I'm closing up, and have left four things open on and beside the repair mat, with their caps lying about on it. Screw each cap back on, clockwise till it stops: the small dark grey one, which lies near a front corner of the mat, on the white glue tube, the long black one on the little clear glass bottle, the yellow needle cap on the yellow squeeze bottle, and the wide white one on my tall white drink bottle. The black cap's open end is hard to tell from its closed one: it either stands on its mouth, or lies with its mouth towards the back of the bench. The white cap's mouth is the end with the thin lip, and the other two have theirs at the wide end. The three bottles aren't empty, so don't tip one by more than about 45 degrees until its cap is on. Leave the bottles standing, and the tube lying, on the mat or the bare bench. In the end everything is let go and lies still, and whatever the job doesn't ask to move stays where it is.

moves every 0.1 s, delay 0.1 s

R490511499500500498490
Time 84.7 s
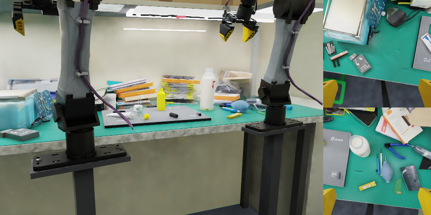C511 R574486523480588542589499545093 L412486447478588542589501545093

R479521498501500497490
R471529498501501496495
R471525499505503497491
R473520502509506498491
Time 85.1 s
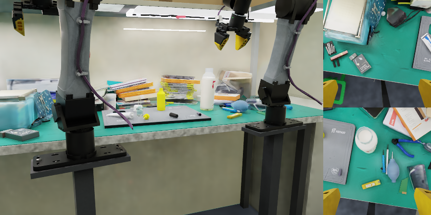C511 R567496521482591536587498549082 L412486447478588542589501545093

R473518503511506499495
R472518503512506500490
R472518503513507500490
R471518502513507501495
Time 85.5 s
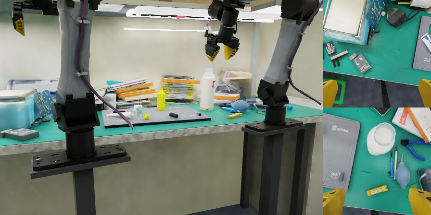C511 R557506519485591539586492550068 L412486447478588542589501545093

R481506505512507502500
R481505504512507504491
R478508502513506504491
R472517496512505503494
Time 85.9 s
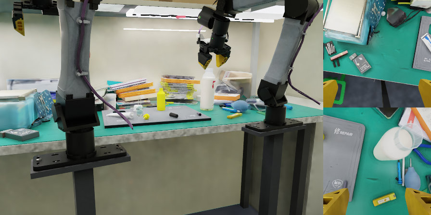C511 R549513517487588545587488548060 L412486447478588542589501545093

R480509499510505503500
R480508501511506505490
R477512499512506505491
R471521492512504505495
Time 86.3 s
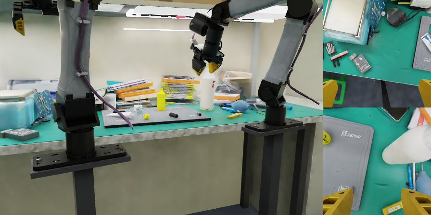C511 R542519514486585551587486547050 L412486447478588542589501545093

R478514496510504504500
R479513497510505506490
R477513495511505507491
R473520488512504507495
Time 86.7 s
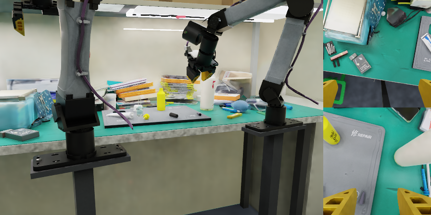C511 R534526509483581556587485547041 L412486447478588542589501545093

R480514493509504505500
R481513493510505507500
R479512490511505510500
R476519482512503510500
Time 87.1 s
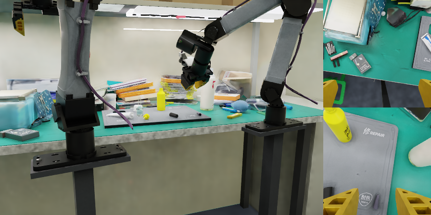C511 R528533504479576561587486548039 L412486447478588542589501545093

R482514489509504508500
R483511489510505510500
R482509486511504513500
R482515480511503512500
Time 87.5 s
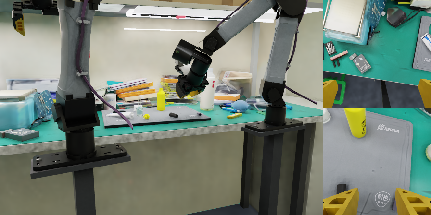C511 R522540497473571565587488548039 L412486447478588542589501545093

R486512485509503510500
R489507490508504511500
R491503492508504512500
R493504490507503510500
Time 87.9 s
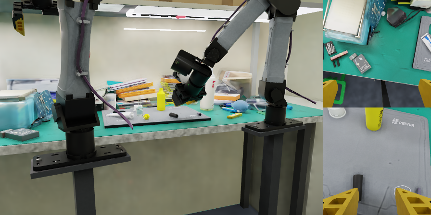C511 R517546490467565568586492550039 L412486447478588542589501545093

R494505491507503508500
R495503494506504507500
R497502496506504507500
R498501497505504506500
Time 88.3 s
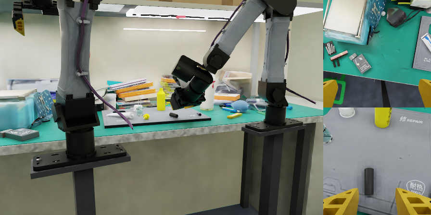C511 R515548486462560570586496550039 L412486447478588542589501545093

R499502497505503505500
R499502497505503504500
R500503497505502504500
R501501499505503503500
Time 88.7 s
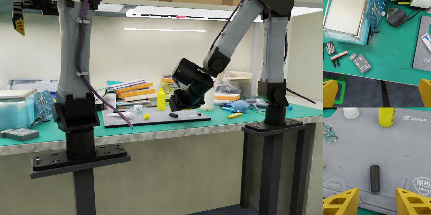C511 R514549484460558571586499550039 L412486447478588542589501545093

R502500501504503502500
R502498503504503501500
R502498503504503501500
R503498503504503501500
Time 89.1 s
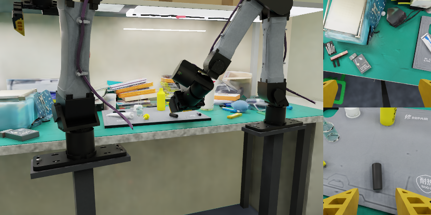C511 R514550483459557571587500550039 L412486447478588542589501545093

R503498503504503501500
R503499502503502500500
R502500502
R502501501
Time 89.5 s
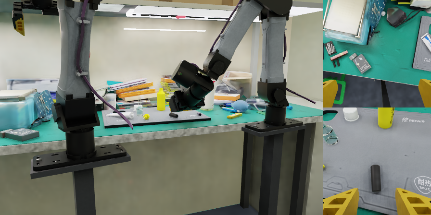C511 R514549483460554574588500548039 L412486447478588542589501545093

hold
hold
hold
hold
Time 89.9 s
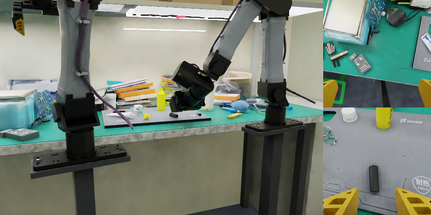C511 R514549484460554574588499548039 L412486447478588542589501545093

hold
R496506504500498500500
R493510507499497500500
R492513510499496500500
R491510509499496500500
R489507507499495501500
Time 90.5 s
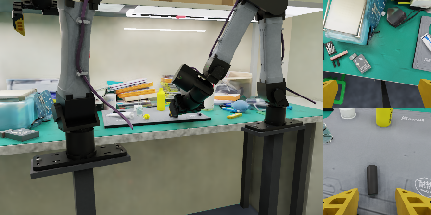C511 R514553486460553575587498548039 L412486447478588542589501545093

R488505504498495501500
R489506505498495500500
R490506505498495500500
R491507505498495500500
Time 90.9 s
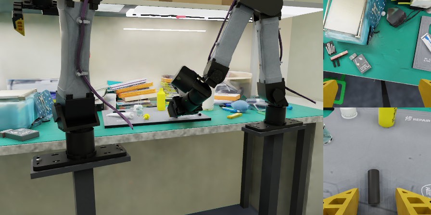C511 R512554487458553574586498550039 L412486447478588542589501545093

R492507504498495500500
R492505502498496500500
R493502501498496500500
R494501500498497500500
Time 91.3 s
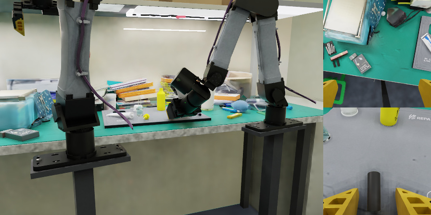C511 R511556489457553573585498552039 L412486447478588542589501545093

R495500501498497500500
R496501501
R496501501
R496500500
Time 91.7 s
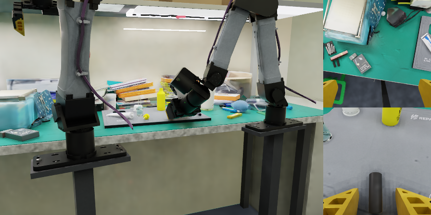C511 R511556489456554572585498553039 L412486447478588542589501545093

R497500499
R498500499
hold
hold
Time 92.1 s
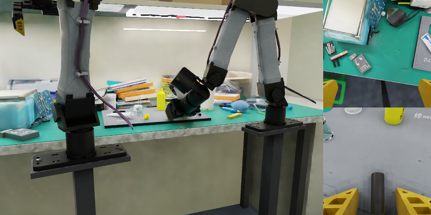C511 R510557489455555571584499555039 L412486447478588542589501545093

hold
hold
hold
R500499501500501501471 L504495487503500501500
R500499501500501501471 L509490473506500502500
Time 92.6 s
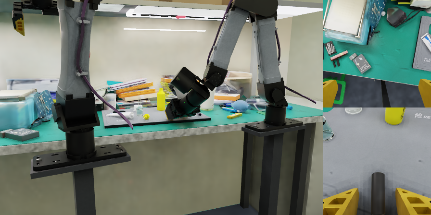C511 R510557489455555570584499555032 L412486447478588542589501545093

R500499501500501501484 L515486462509500502500
R500499500500501501493 L516485468509502502500
R499499500500500501493 L526491471508503501494
R500499500500500501493 L532502473506503498494
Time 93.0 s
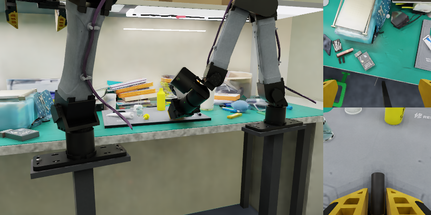C511 R510557489455555570584499555016 L414481437471583548588502548092

L537508469505502497500
L529504476505501498500
L529514486500500494500
L528528495494498489500
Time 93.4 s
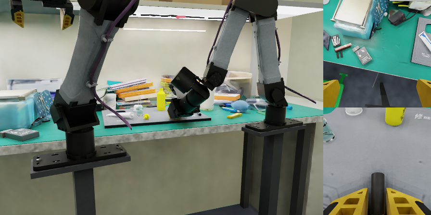C511 R510557489454554571584499555016 L422482428470580552587501549088

L527536496491496487500
R494490498499500494490 L522540497486491490493
R486480496498499489490 L517540498483487494493
R483476495498499488504 L512534498484486497500
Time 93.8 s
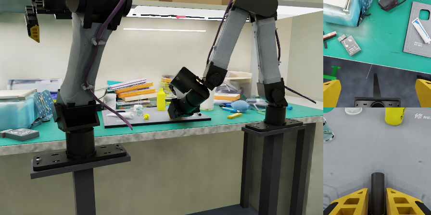C511 R509556489456556570584497554016 L431492430481587545588495547084

R480467495497498486500 L507532499485484502500
R487467496497498481490 L505532501485484507500
R487466496496497478490 L507534505485487510500
R487465498496497477504 L506530508489488515493
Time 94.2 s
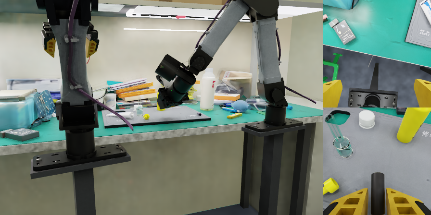C511 R499546488460560569583492555016 L438502432480593530586503550082

R490471501495497474500 L504525510494489519493
R492479504495497471490 L505522513498491521495
R491489508495497468490 L506517514504492522495
R490493511494496467504 L507515515507495522500
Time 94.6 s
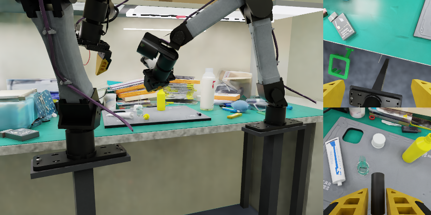C511 R488531490466566567581484556016 L444513435466592518584521549075

R490495512494496469500 L507513514509496521500
R490503516493496470490 L510512515512499521500
R490510518492495471490 L514511515514501521500
R497515514493495474504 L510508513513501518500
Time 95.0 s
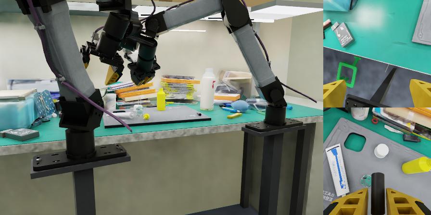C511 R477526496478574563577473558016 L451520439452584524582533547072

R508515506497478464500 L513507513516503517493
R517512497501460455490 L517508512518506517493
R515506494503446448490 L524510511520511517493
R510504494504438446504 L526511511522512516500
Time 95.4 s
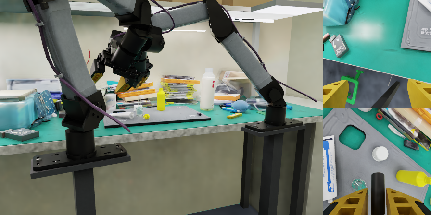C511 R475529500487579560554455571016 L459525442444574538581539543065

R508503494505435445500 L526509509524513513495
R507505495505433444490 L527508508525515511500
R507505495505432444490 L527509505525516508495
R507505495505432444504 L528509504525517507500
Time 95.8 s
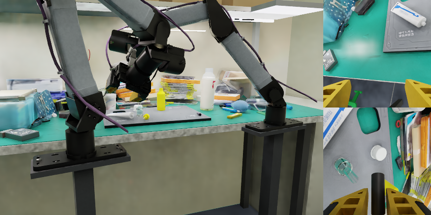C511 R475529500489580559481440578016 L469532443446560559584541535060

R506505495505432443500 L528510501525518505500
R507505495505432443490 L528510500524519503500
R507505495505431443490 L527512498524520501500
R506505495505431443504 L527513497524520499500
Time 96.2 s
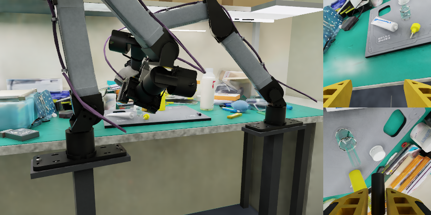C511 R475529500491580559417461540016 L478539441459546579589539523058

R506505495503450457500 L526514498523520496500
R506505495501468471490 L526514499523520493500
R507505495500483482490 L523498508524514488500
R507505495499490487504 L522484517525509485500
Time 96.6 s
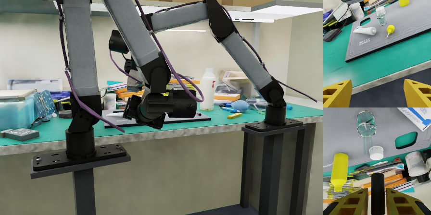C511 R474529500492580559400492497016 L484548438479534592594533509058

R507505495499494490500 L518476517521504486500
R507505495498496492500 L512467515518500487500
R506505496498498493490 L506464513516497489500
R505505496498499495490 L501465511514495491500
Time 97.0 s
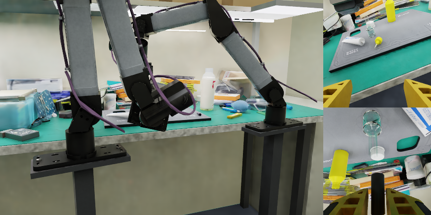C511 R475529500493581559400498491016 L489547442490523597597522505058

R503504496499499497504 L495471509511494494500
R503503497 L493476507509494496500
R501502497 L491479505508495496500
R501502498499500500490 L491482504507495496500
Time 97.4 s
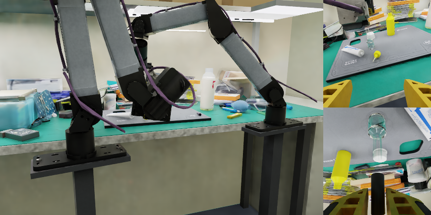C511 R476530499495581558401501490016 L491540445490516598599514507058

R501501498 L490482504507495496500
R501501499500500500504 L491482504507494496500
L491485503506494497500
L491489502505495498500
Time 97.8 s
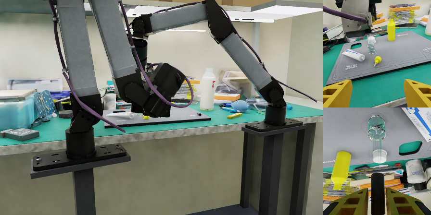C511 R476530499495582557401501490016 L491537446490513599599511509058

R501500500500501500490 L491492501504495499500
L491494500503495499500
R500499501500501500504 L491495500502496500500
L491496500502496501500
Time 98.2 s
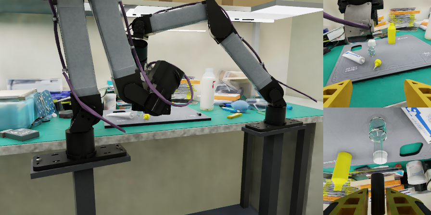C511 R476530498495582557401502489016 L491536446489511599599509510058

L492496500502496501500
R499498501500501501490 L494498500501497500500
R499498501 L496498500
R498498501501500501504 L498499500
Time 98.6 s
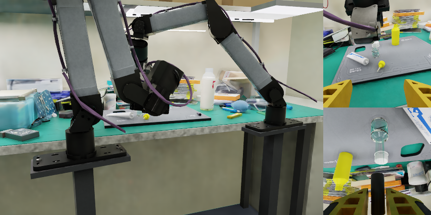C511 R477531498496582557401503490016 L489535446486510599599510513057

R498498501
R498498501 L500503499
R498498501500500501490 L500503499
R498499501 L500502500
